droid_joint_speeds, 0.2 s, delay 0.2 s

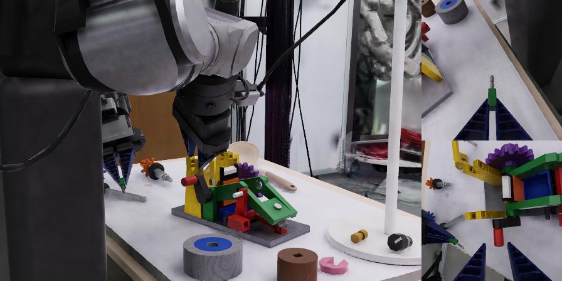R joints 3 -31 39 -127 -32 58 -55, 207 5 136, 28 61 -74, 21 -79 -57, 29. L joints 6 33 -3 -77 87 86 -131, 138 192 61, -15 -82 -56, -91 33 -23, 9. Camera -261 -909 385, 47 86 -21, 88 -48 0

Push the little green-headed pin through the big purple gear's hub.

[-0.30, -0.06, -0.10, 0.17, -0.38, 0.13, -0.07, 0.71, 0.02, 0.02, 0.00, -0.10, -0.01, -0.01, 0.12, 1.00]
